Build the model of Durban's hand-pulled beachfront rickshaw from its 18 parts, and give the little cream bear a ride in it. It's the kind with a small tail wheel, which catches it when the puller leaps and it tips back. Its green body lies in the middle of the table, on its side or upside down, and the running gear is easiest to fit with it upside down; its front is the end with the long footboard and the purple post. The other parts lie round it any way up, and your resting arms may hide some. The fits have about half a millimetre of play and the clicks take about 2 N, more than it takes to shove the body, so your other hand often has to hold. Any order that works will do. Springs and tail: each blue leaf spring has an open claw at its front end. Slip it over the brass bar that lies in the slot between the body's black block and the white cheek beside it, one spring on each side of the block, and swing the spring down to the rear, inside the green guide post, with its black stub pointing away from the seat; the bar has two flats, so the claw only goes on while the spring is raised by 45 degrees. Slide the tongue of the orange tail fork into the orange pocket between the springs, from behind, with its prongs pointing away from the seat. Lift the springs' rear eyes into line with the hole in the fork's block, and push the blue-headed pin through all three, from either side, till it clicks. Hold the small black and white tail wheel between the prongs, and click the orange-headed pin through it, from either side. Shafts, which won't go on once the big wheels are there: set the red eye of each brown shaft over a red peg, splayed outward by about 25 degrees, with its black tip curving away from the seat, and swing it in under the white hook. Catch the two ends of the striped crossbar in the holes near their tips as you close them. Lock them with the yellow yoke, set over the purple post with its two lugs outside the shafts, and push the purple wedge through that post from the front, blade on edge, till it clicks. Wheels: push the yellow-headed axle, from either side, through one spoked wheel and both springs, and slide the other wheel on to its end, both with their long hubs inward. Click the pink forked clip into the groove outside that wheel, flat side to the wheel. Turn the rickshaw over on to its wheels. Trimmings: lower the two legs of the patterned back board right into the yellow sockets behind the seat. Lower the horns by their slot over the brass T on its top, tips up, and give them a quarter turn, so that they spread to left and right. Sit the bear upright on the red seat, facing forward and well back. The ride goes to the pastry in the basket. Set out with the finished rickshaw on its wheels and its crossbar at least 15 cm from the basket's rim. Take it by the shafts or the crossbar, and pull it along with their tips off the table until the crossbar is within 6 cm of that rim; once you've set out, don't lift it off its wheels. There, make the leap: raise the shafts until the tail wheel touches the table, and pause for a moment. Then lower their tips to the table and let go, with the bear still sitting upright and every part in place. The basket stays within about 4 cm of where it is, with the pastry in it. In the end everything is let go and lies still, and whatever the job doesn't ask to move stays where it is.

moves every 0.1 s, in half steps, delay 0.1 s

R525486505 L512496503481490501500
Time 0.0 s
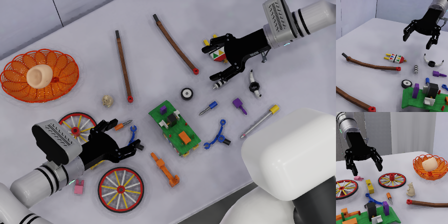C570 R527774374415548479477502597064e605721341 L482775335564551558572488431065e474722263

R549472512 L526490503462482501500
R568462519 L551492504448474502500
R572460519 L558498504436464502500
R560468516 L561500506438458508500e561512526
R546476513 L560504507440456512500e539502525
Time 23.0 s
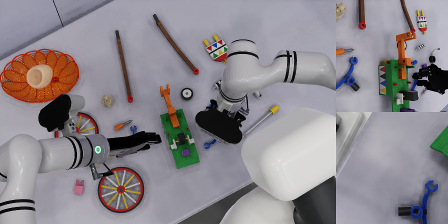C570 R537800349500600499414500551023e590717345 L496765327565571528569430517030e451703251

Re499486518
R501502498e500484521
R501500503500498500477
R500500500500500500477
R501500498500500500488
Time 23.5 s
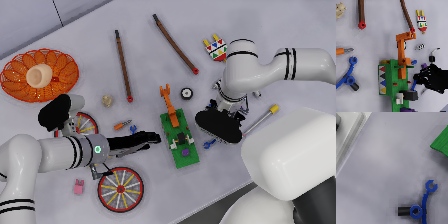C570 R537801349500600499414500550012e590715347 L496765327565571528569430517030e451703251

R501502498500500500488
R501502498500500500488
hold
hold
hold
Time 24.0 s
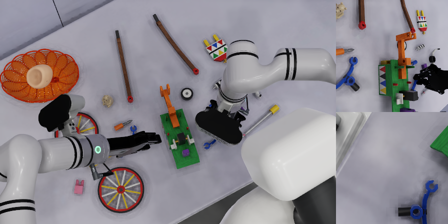C570 R537801349500600500414500551012e590715347 L496765327565571528569430517030e451703251

R500492500
R501484498
R499468502
R499458502
R501466503496520500490e501482519
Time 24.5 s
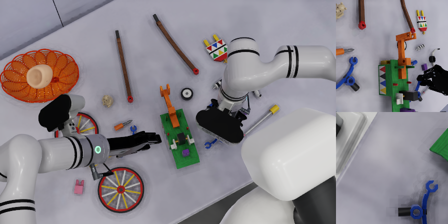C570 R537798348500600499414501551012e590714348 L496765327565571528569430517030e451703251

R503478502491540499490e505488515
R506480506485562498490
R510476503479576497490
R512476503478582494490 L520504514509510512500
R512476500477580491490 L540510528517522522500
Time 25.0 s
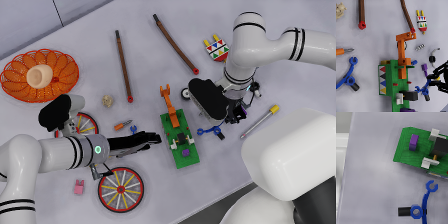C570 R538791348498599489442508581012e592712350 L496765327565571528569430517030e451703251

R510476499475578488490 L564514542525538533490
R510476499474578485490 L574520552529546542490
R510474499476578481490 L584516558531554543493
R510474499475576479490 L583516560529556542500
R509476501479566481490 L575512555523550536500
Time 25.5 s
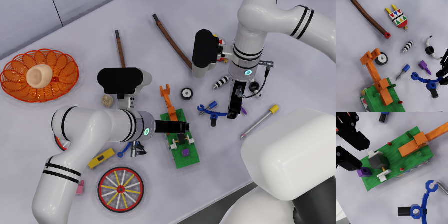C570 R541784348494595468521532592013e592712351 L513770338549584524586457474021e455703267

R506480501481556482490 L568508546517544531500
R504486500486540485490 L547510534512532523500e544496567
R503488502491530488490 L537508524509526517500e539498548
R502492501494514494490e504490509 L516506512504512509500
Re506492510 L505502503
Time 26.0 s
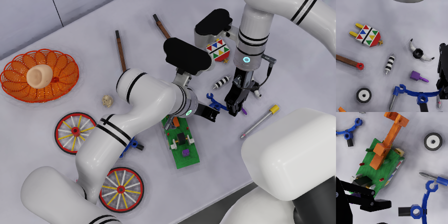C570 R542780347492591458559538571013e590711352 L527772347538590521580480444021e465701285

L496502500
hold
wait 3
L503516502
L510528506499500502500
L517534507
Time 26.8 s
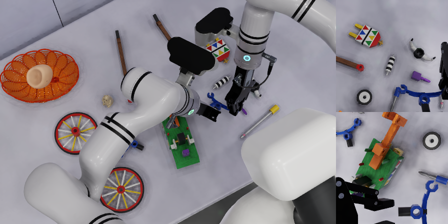C570 R542780348492590458560538571013e591710353 L527774347536591521580481444021e466701286

L520534509
L513520505
L509506501
L503500502
hold
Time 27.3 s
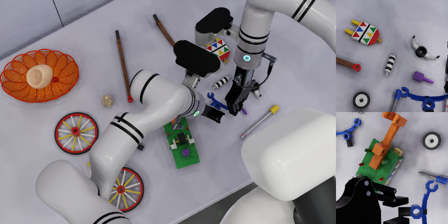C570 R542780348492590458560538571013e591710353 L529779348536591521580481443021e469703287

hold
L502502501
L502502501500500500480
L500502500500500500480
L500500500500500500489
L500500500500500500491
L500500500500500500491
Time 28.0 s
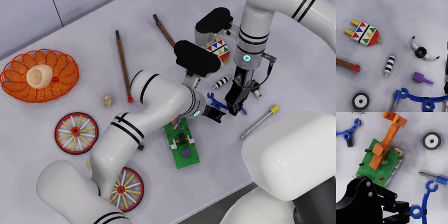C570 R542780348492590458560538571013e591710353 L529779348536591521580481444010e469704287

L500500500500500500491
R500500500500500500514
R500500500500500500510
R501488505500500500508
R501476510
R502458517
R503448523
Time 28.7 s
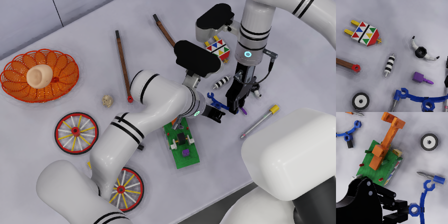C570 R542778349492590458560538570022e591709354 L529779348536591521580481444010e469704287

R503466515 L480482486499486495491
R501488505 L459462471497472489491
Re509492508 L428444456492444477491
Re510490510 L414432445489424468491
L412440444486418460490
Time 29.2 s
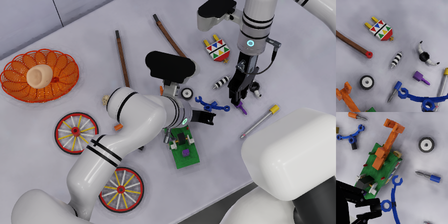C570 R543771352492590458560538570022e591705357 L522769342541586529590468470010e461705274

L425450450484418456490e483530354
L445462459482420451490e513538366
L463470465483422446490
L482484476480426440490
L494492487481428438490
